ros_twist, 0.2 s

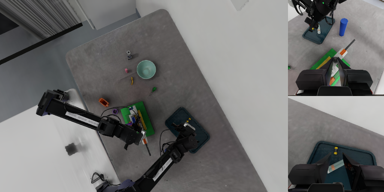R 610 -209 61, 67 26 -69, 43 -90 7, 35. L 342 -118 144, 38 -49 -79, -79 -62 0, 12. Camera 413 -17 936, 5 10 -99, 88 -47 0

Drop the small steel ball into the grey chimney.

right_twist: {linear: {x: 0.000, y: 0.000, z: 0.000}, angular: {x: 0.00, y: 0.00, z: 0.00}}
right_gripper: {position: 0.035}
left_twist: {linear: {x: -0.003, y: 0.000, z: -0.014}, angular: {x: 0.00, y: 0.00, z: 0.00}}
left_gripper: {position: 0.000}
